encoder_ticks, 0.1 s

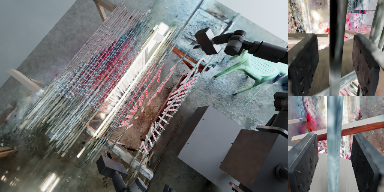R joints 27 75 113 46 145 -46 -76, 636 -432 688, 49 -4 -87, -87 7 -49, 27. L joints -161 -77 117 -58 -27 85 -102, 693 456 704, 62 -3 -79, 79 -4 62, 27. Camera 643 148 1544, 8 -12 -99, -82 -57 0
2353,2900,3332,2571,3700,1523,1178,27,216,1174,3377,1383,1746,3011,887,27

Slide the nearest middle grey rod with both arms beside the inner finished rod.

2346,2902,3332,2567,3699,1526,1175,20,215,1171,3377,1396,1747,3001,890,25
